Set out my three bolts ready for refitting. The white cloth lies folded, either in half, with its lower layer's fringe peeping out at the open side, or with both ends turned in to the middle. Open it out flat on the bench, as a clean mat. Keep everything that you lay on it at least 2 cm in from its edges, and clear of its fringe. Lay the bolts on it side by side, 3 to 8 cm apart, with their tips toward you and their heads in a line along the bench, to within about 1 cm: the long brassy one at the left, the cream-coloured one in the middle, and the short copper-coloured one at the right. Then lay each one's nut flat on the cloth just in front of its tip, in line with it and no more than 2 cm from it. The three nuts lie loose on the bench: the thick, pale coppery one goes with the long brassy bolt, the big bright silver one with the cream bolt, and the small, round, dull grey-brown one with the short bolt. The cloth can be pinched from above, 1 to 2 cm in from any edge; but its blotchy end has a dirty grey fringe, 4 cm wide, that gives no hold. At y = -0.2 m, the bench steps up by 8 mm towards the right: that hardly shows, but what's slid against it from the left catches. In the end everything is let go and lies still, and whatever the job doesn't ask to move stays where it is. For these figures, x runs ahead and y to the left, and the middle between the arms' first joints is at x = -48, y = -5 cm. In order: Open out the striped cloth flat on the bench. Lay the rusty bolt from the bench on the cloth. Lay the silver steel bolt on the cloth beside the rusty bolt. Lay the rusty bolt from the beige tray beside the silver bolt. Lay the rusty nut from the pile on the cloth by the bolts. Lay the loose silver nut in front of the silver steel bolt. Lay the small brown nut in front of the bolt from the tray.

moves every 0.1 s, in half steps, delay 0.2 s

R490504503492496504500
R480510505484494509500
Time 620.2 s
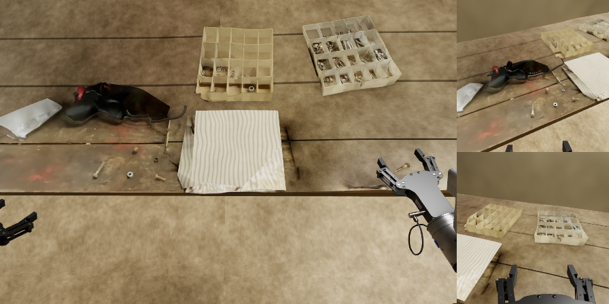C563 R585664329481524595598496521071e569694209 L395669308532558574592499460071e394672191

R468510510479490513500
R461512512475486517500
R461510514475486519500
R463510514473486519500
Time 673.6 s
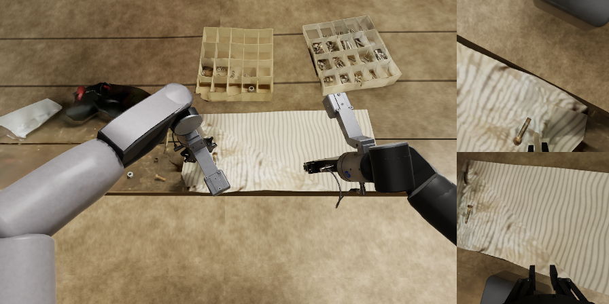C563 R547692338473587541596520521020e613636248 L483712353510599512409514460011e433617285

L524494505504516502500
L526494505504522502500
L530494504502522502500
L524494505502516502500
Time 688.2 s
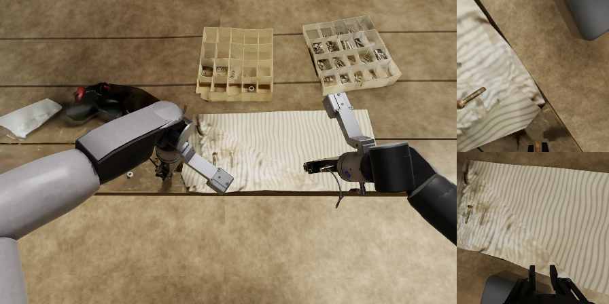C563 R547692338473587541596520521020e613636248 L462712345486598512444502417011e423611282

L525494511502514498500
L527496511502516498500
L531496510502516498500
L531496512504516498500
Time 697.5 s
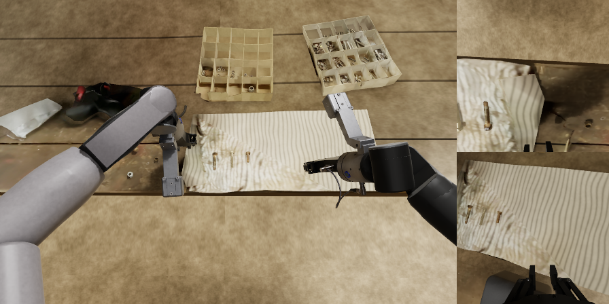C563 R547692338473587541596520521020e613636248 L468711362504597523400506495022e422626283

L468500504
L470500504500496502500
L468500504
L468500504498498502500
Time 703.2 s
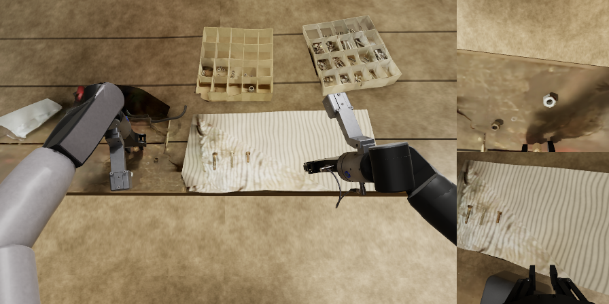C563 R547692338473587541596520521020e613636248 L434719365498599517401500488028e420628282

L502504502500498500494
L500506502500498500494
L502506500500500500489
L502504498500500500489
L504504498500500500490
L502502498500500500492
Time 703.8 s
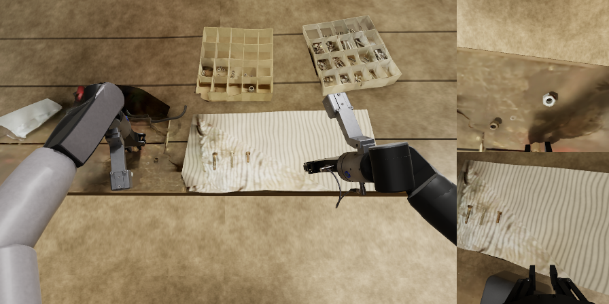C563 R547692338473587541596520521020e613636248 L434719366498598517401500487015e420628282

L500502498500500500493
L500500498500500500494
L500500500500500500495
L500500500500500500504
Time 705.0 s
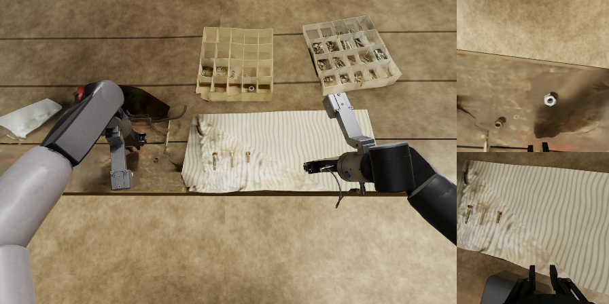C563 R547692338473587541596520521020e613636248 L435716364497599516401499487012e419625282

L524478497502502498500
L524476497
L516482499
L520488499502502500500
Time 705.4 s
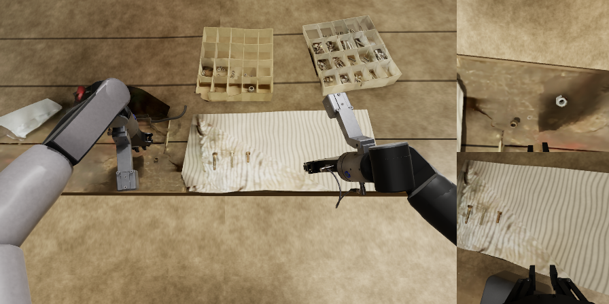C563 R547692338473587541596520521020e613636248 L440713362498599516401500488012e418623281

L524492495
L530494494500504500500
L530494494
L530494494
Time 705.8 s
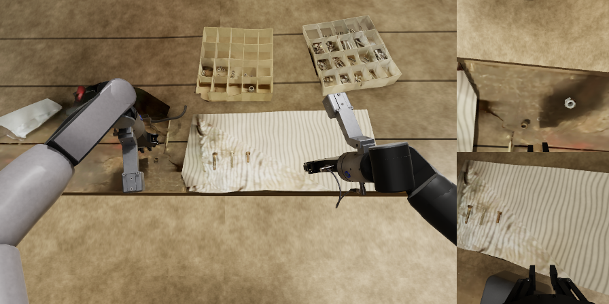C563 R547692338473587541596520521020e613636248 L444712361498599516401499490012e417622281

L532492494502502498500
L532492494
L530492492502502500500
L530494492502504500500
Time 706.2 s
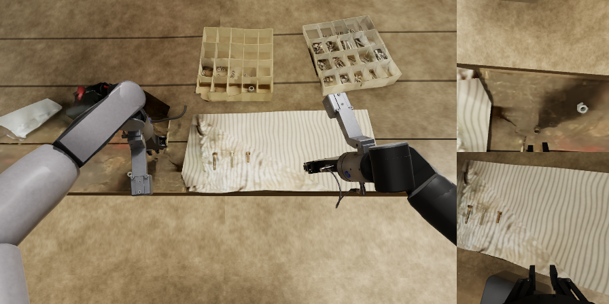C563 R547692338473587541596520521020e613636248 L450712359498599516400500491012e418621281

L532494494
L532494494
L532494494500502500500
L532494494
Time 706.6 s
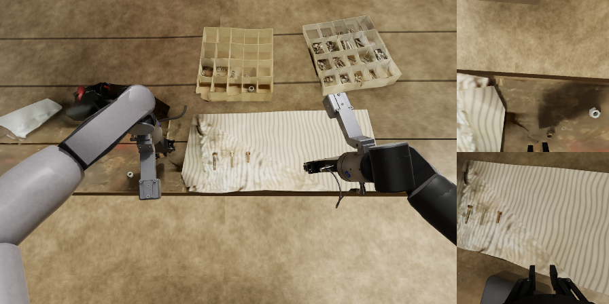C563 R547692338473587541596520521020e613636248 L455712357498599516400500493012e419620282

L532492494502504500500
L522492497
L522494497
L524494497
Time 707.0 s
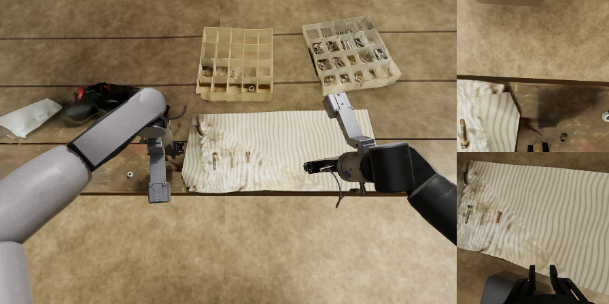C563 R547692338473587541596520521020e613636248 L461712354499599516400499495012e420620282

L532494494500502498500
L532494494
L532494494502504500500
L534494492
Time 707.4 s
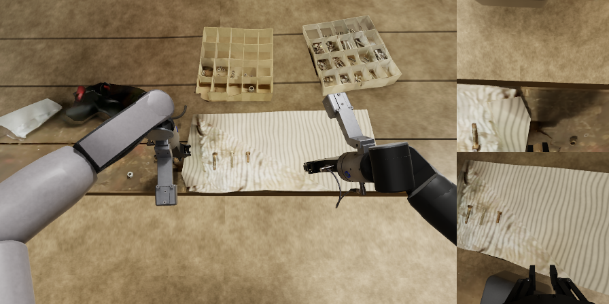C563 R547692338473587541596520521020e613636248 L465712353499599515400500495012e422620283

L532492494
L532494494500502498500
L532494494
L532494492502504500500
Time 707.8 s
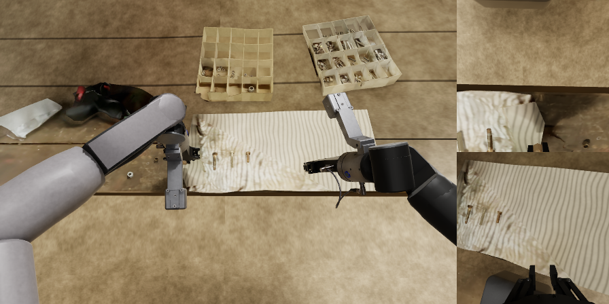C563 R547692338473587541596520521020e613636248 L471712351499599516400500497012e423620283

L532496492
L532494492
L532494492500502500500
L530494492
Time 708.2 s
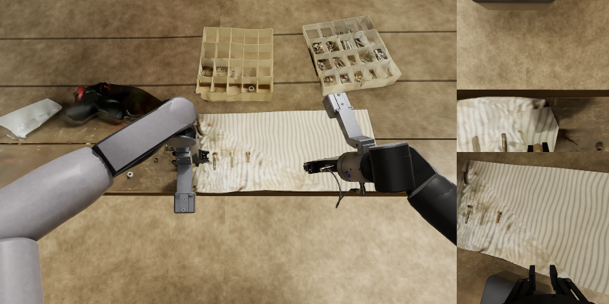C563 R547692338473587541596520521020e613636248 L476712349499599516400500499012e426620284

L520494499
L516498499
L520502497502502498500
L522506495
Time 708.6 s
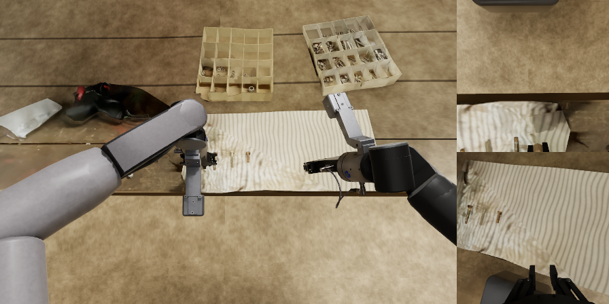C563 R547692338473587541596520521020e613636248 L480712347499599515400499500012e428620284

L520506497
L520504497
L518502499
L516502499500502500500
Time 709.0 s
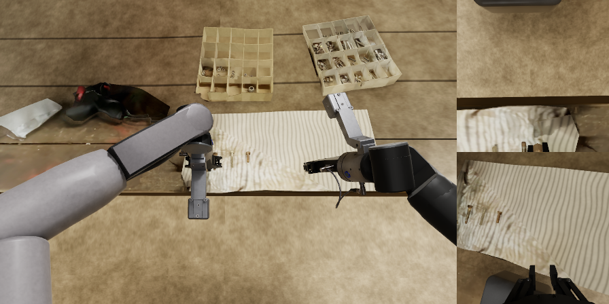C563 R547692338473587541596520521020e613636248 L484714346500599516400500501012e429620285

L514502499
L512502499
L510502499
L510500499
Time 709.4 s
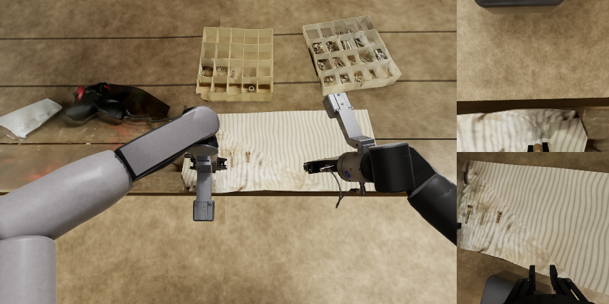C563 R547692338473587541596520521020e613636248 L486715345500599515400500502012e431621285

L510500501
L510500499
L508500500
L506502502
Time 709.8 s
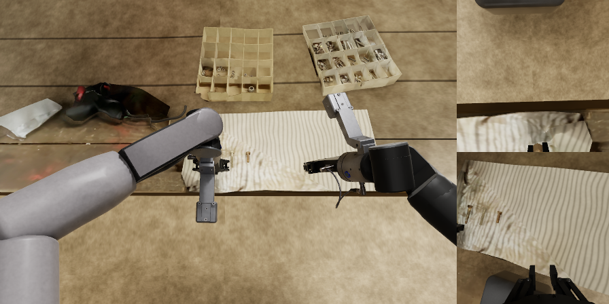C563 R547692338473587541596520521020e613636248 L488716345500599515400500502012e432622285

L506504502
L504506504
L502506504
L500506504
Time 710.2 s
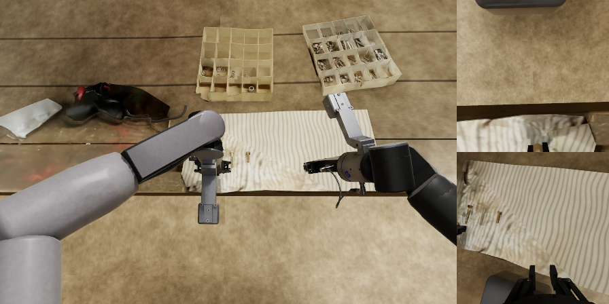C563 R547692338473587541596520521020e613636248 L488717344500599515400500502012e432622285

L500506504
L500502504
L502498504
L502498504
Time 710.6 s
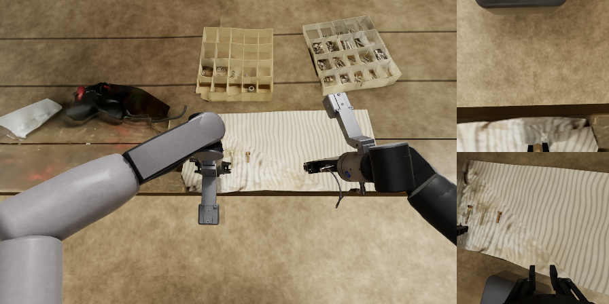C563 R547692338473587541596520521020e613636248 L488718344500599515400500502012e433623285

L500498504
L500498504
L500498504
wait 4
L500486500500502500514
L500474500500502500511
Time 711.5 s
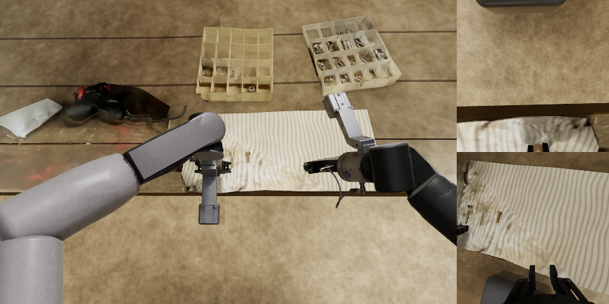C563 R547692338473587541596520521020e613636248 L488718345500599515400500502012e433623285

L500476500500500500507
L488486501
L476490499
L470490500500498500500
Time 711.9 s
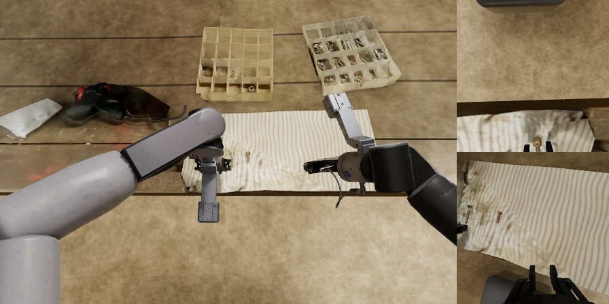C563 R547692338473587541596520521020e613636248 L488714345500599516400500502022e431621285

L470490500
L470490500500498500500
L470490502498496500500
L470492500
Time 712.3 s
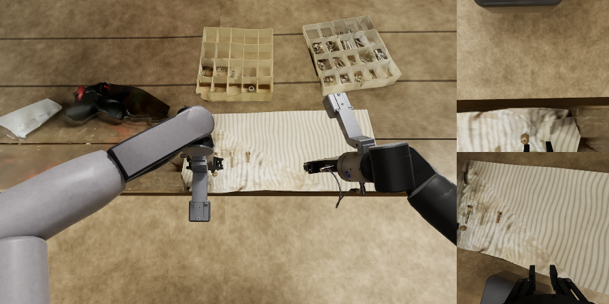C563 R547692338473587541596520521020e613636248 L482712345500599516400500501022e427619284

L478496499
L476498499
L474500499500498500500
L468500500
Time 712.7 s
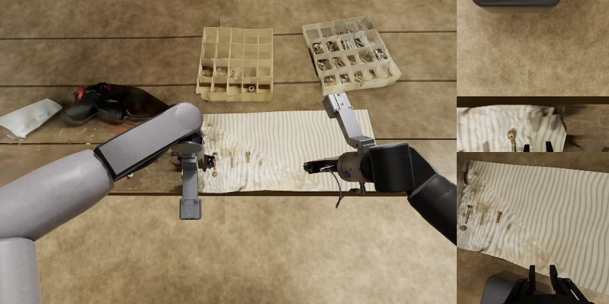C563 R547692338473587541596520521020e613636248 L478711345500599515400500500022e424618283

L468500500500496500500
L468500500
L468500500
L468500500498498500500
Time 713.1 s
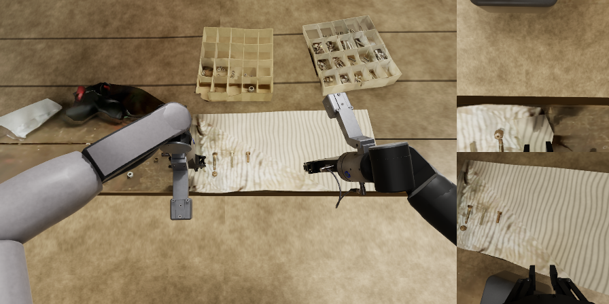C563 R547692338473587541596520521020e613636248 L472711346500599516400500497022e420618282

L472500500
L472500500500496500500
L468500500
L468500500
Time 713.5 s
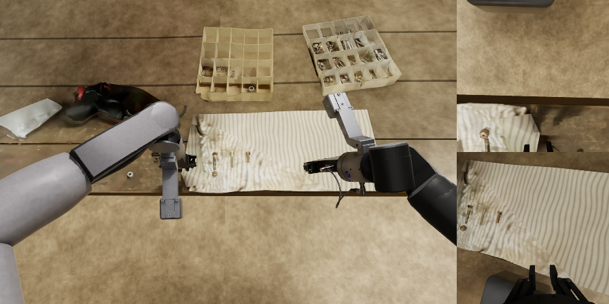C563 R547692338473587541596520521020e613636248 L466711346499599515400500496022e416618281

L468500500498498500500
L468500498
L468500500498496500500
L468500500
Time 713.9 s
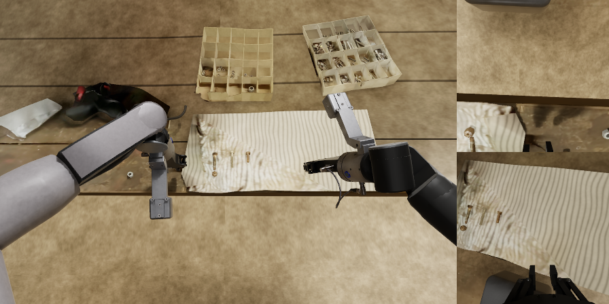C563 R547692338473587541596520521020e613636248 L460711346499599515400500494022e413617279

L472500500
L470500500500496500500
L470500500
L468500500
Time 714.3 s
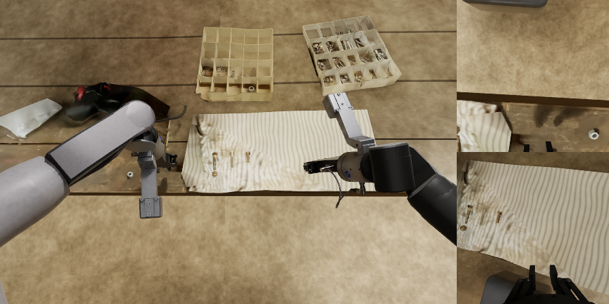C563 R547692338473587541596520521020e613636248 L455711346499599515400500492022e410617278

L468500500500498500500e479510489
L468500500e479512489
L472502498498496498500
L472502498
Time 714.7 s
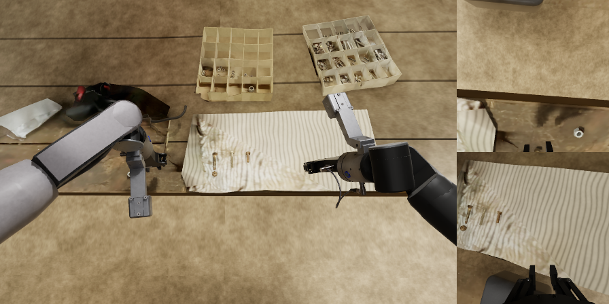C563 R547692338473587541596520521020e613636248 L448711347498599515400500491022e407618276

L474500497
L474502499
L476504499500498500500
L478504499
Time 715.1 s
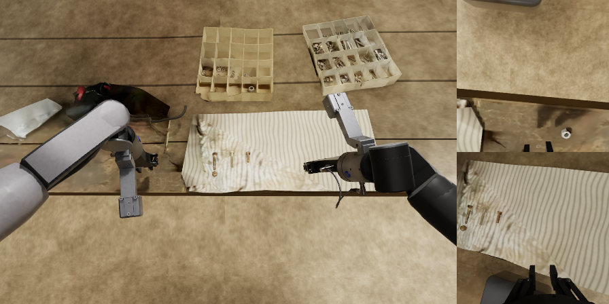C563 R547692338473587541596520521020e613636248 L443711347499599515401500489022e404619274

L480504497498498500500
L482504497
L482506497498498500500
L484506497
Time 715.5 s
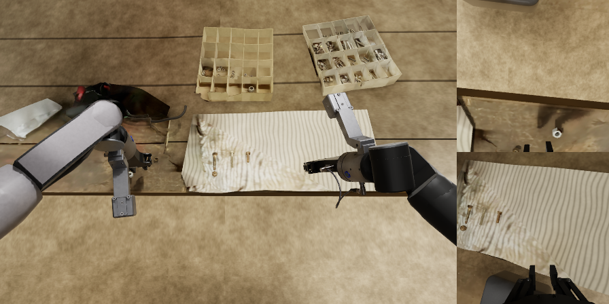C563 R547692338473587541596520521020e613636248 L440711347498599515401500488022e403619273

L484504497
L486504499500498500500
L486504499
L488504499
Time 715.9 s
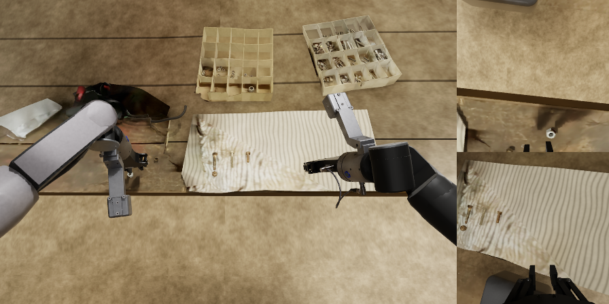C563 R547692338473587541596520521020e613636248 L437712347498599514401500487022e402619273

L488504497
L488504497
L488504497498498500500
L488504497
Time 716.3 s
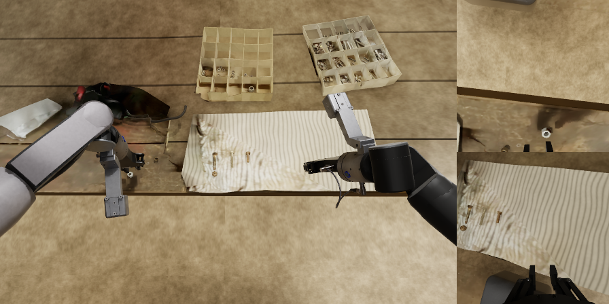C563 R547692338473587541596520521020e613636248 L435712347498599515401500487022e401619272

L488504497
L488504497
L488504497
L488504497
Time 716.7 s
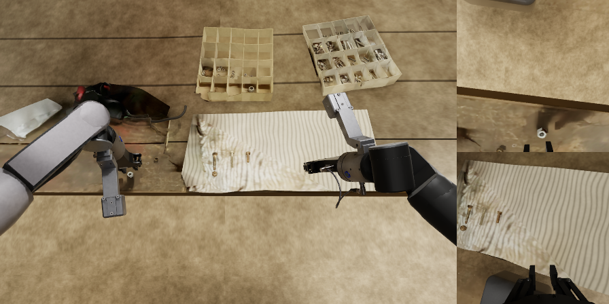C563 R547692338473587541596520521020e613636248 L434712347498599514401500486022e401619272

L492504496
L496502498
L498502498
L498502496
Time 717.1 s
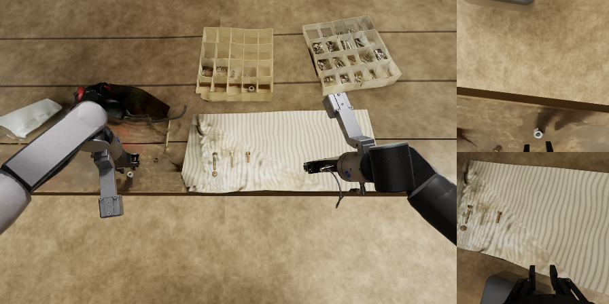C563 R547692338473587541596520521020e613636248 L432713347498599514401500486022e400620272

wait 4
L500506500500498500507
L500510500500498500507
L500512500500500500505
L500510500
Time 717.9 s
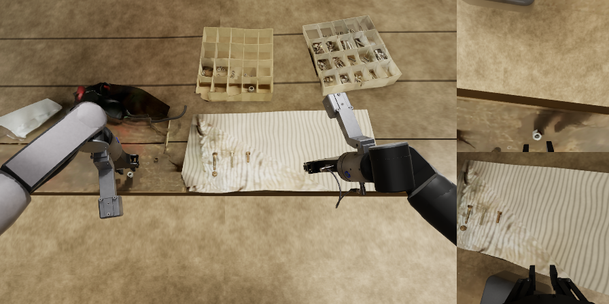C563 R547692338473587541596520521020e613636248 L432714346498599514401500485028e400620272

L500510500
L500510502
L502510502
L502508502
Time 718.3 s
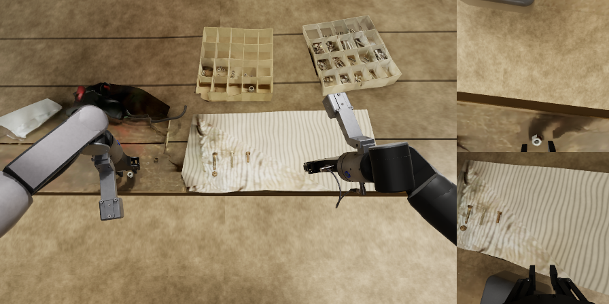C563 R547692338473587541596520521020e613636248 L432716346498599514401500486029e400621272

L500508502
L500508502
L500508502
L500508502
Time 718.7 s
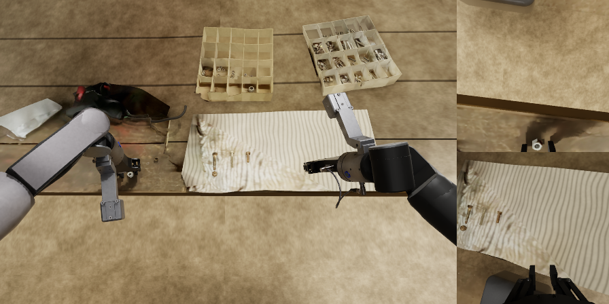C563 R547692338473587541596520521020e613636248 L432718346498599514401500486029e400622272

L500510502
L500506502
L502502502
hold
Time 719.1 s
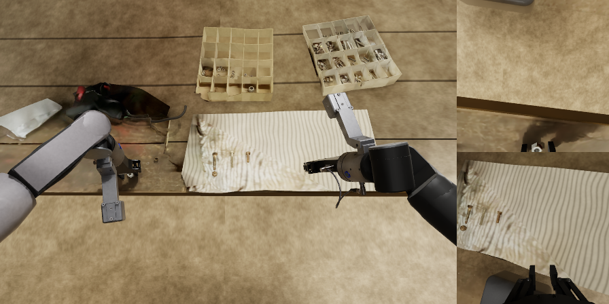C563 R547692338473587541596520521020e613636248 L432719346498599514401500486029e401622272

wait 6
L500506500500500500494
L500508500500500500494
L502508500500500498489
L504506498498500498489
